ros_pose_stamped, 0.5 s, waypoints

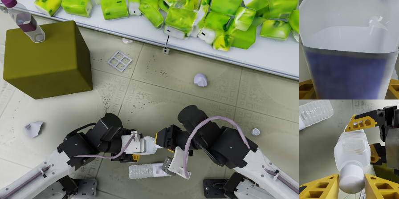R 147 -37 224, 1 69 -73, 23 70 67, 26. L 145 47 144, 0 -69 -72, -100 -1 1, 52. Camera 58 -1 893, 34 0 -94, 0 -100 0
right_pose: {position: {x: 0.1468, y: -0.0369, z: 0.2235}, orientation: {x: -0.109, y: -0.923, z: -0.368, w: 0.037}}
right_gripper: {position: 0.0262}
left_pose: {position: {x: 0.1450, y: 0.0466, z: 0.1442}, orientation: {x: 0.661, y: -0.652, z: 0.262, w: 0.264}}
left_gripper: {position: 0.0520}

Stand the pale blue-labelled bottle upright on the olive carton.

right_pose: {position: {x: 0.1460, y: -0.0339, z: 0.2219}, orientation: {x: -0.122, y: -0.922, z: -0.364, w: 0.053}}
right_gripper: {position: 0.0138}
left_pose: {position: {x: 0.1438, y: 0.0464, z: 0.1449}, orientation: {x: 0.659, y: -0.652, z: 0.264, w: 0.264}}
left_gripper: {position: 0.0176}
